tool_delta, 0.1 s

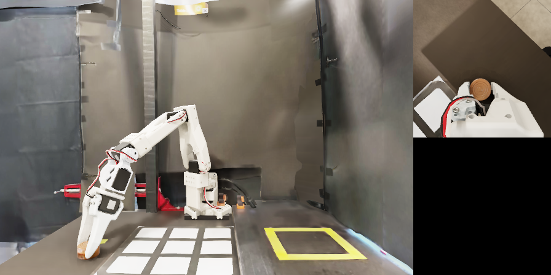R -193 175 426, -31 91 -29, -68 -1 73, 31. Camera 193, 0 2 100, 100 2 0

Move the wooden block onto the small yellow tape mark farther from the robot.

R500500500500500500469
